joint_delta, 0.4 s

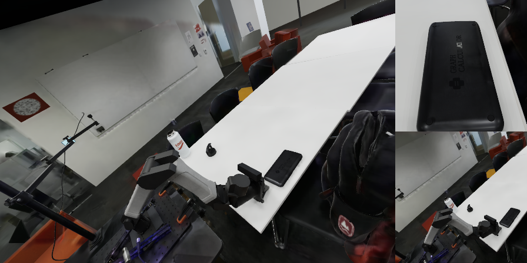R joints -40 145 73 43 -30 -15, 465 -293 11, 90 -10 -42, -11 -99 -1, 0. Camera 190 -600 618, 37 81 -45, 68 -57 -47

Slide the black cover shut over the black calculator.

R503501517502495504500
